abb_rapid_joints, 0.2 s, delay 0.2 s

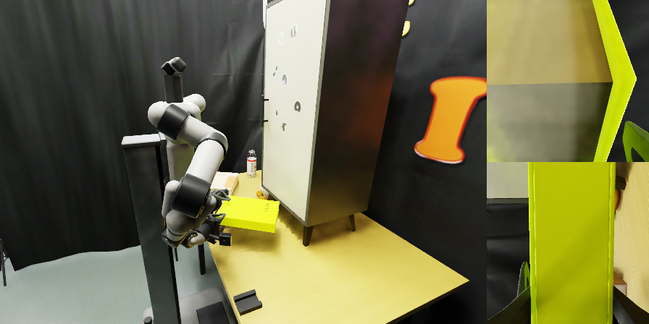R joints 32 84 -66 -125 108 -39 -65, 119 -106 128, 85 53 0, 0 0 -100, 39. L joints -11 55 -98 -107 105 -33 -47, 166 -34 135, 58 -82 2, -2 1 100, 71. Camera -110 -893 672, 35 87 -34, 93 -37 0
T_ROB_R: MoveAbsJ [31.7,84.0,-66.4,-124.8,107.8,-39.0,-65.4], vmax, fine, tool0;
T_ROB_R: g_MoveTo 39.4;
T_ROB_L: MoveAbsJ [-10.7,55.4,-98.3,-107.3,105.0,-32.5,-46.6], vmax, fine, tool0;
T_ROB_L: g_MoveTo 71.0;

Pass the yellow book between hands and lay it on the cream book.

T_ROB_R: MoveAbsJ [31.7,84.1,-66.4,-124.8,107.7,-38.9,-65.4], vmax, fine, tool0;
T_ROB_R: g_MoveTo 0.0;
T_ROB_L: MoveAbsJ [-10.4,55.2,-97.6,-107.1,105.1,-32.3,-45.7], vmax, fine, tool0;
T_ROB_L: g_MoveTo 14.3;
